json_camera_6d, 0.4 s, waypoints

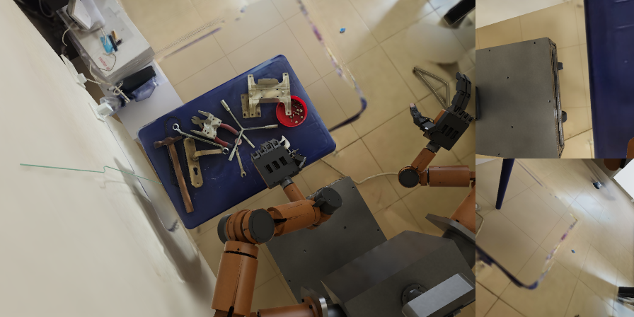R 744 -224 1400, -35 -63 70, -88 48 -1, 150, tips -94 -46 167, -184 -207 115, -160 -231 111, -37 -91 43, -19 -109 34. L 172 10 1432, 28 22 93, -88 -34 34, 74, tips -93 69 153, -119 145 154, -93 162 150, -37 91 42, -18 109 35. Camera 1474, 0 -10 -99
{"right": {"position": [0.744, -0.224, 1.400], "rotation": [0.327, 0.616, 0.717, -0.878, 0.479, -0.011], "gripper": 0.150, "thumb": [-0.094, -0.046, 0.167], "index": [-0.184, -0.207, 0.115], "middle": [-0.160, -0.231, 0.111], "ring": [-0.037, -0.091, 0.043], "little": [-0.019, -0.109, 0.034]}, "left": {"position": [0.172, 0.010, 1.432], "rotation": [-0.389, 0.916, -0.094, -0.877, -0.337, 0.343], "gripper": 0.074, "thumb": [-0.093, 0.069, 0.153], "index": [-0.119, 0.145, 0.154], "middle": [-0.093, 0.162, 0.150], "ring": [-0.037, 0.091, 0.042], "little": [-0.018, 0.109, 0.035]}}

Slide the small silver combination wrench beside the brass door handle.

{"right": {"position": [0.744, -0.224, 1.400], "rotation": [0.327, 0.616, 0.717, -0.878, 0.479, -0.011], "gripper": 0.150, "thumb": [-0.094, -0.046, 0.167], "index": [-0.184, -0.207, 0.115], "middle": [-0.160, -0.231, 0.112], "ring": [-0.038, -0.091, 0.042], "little": [-0.019, -0.109, 0.034]}, "left": {"position": [0.169, 0.011, 1.414], "rotation": [-0.338, 0.937, -0.090, -0.898, -0.293, 0.328], "gripper": 0.073, "thumb": [-0.093, 0.070, 0.153], "index": [-0.118, 0.144, 0.154], "middle": [-0.093, 0.161, 0.150], "ring": [-0.037, 0.091, 0.042], "little": [-0.019, 0.109, 0.034]}}
